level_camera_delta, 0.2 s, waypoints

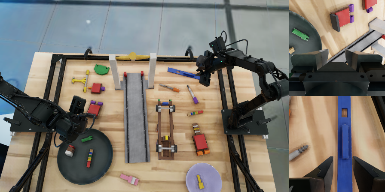R 301 976 566, -46 87 16, 28 -3 96, 23. L -245 882 280, 36 88 31, 33 -43 84, 34. Camera 1037, 2 92 40, 100 -2 0

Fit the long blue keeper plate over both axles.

R501506504499500501501 L500500500500500500499
